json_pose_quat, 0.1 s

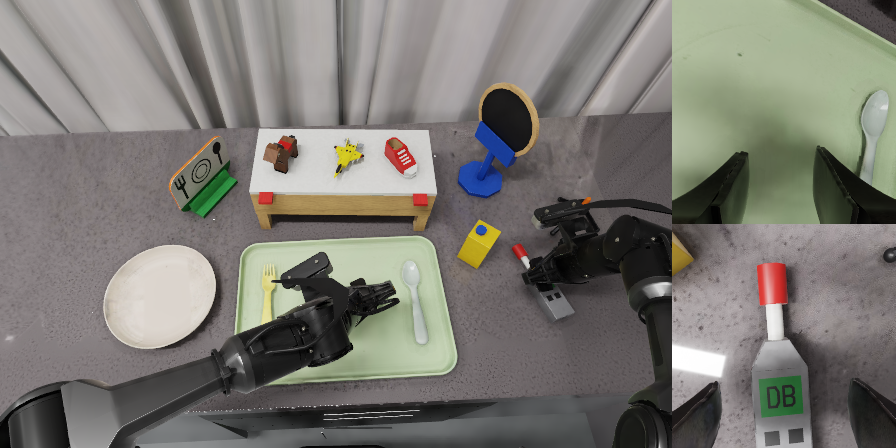R 312 -377 63, 30 0 -95, 25 -97 8, 67. L 251 -28 84, 48 -20 -85, 28 -89 36, 34. Camera 4 -2 722, 53 0 -85, -2 -100 -1
{"right": {"position": [0.312, -0.377, 0.063], "rotation": [0.021, 0.980, 0.129, 0.150], "gripper": 0.067}, "left": {"position": [0.251, -0.028, 0.084], "rotation": [0.149, 0.945, 0.184, 0.227], "gripper": 0.034}}

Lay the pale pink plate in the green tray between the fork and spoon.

{"right": {"position": [0.304, -0.377, 0.062], "rotation": [0.022, 0.982, 0.148, 0.115], "gripper": 0.066}, "left": {"position": [0.254, 0.005, 0.082], "rotation": [0.152, 0.936, 0.225, 0.226], "gripper": 0.035}}
